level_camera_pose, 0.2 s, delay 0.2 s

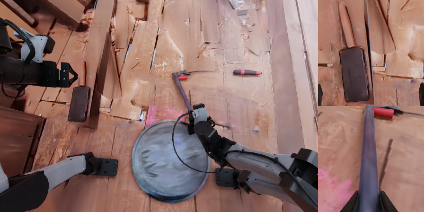R 128 666 198, -23 52 82, 95 -4 30, 20. L -328 402 249, 4 89 46, 100 0 -9, 98. Camera 714, -3 94 33, 100 3 0
R532667299477552582595496530020 L418601312504589546600500491098

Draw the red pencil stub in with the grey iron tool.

R536670299484554583596490525013
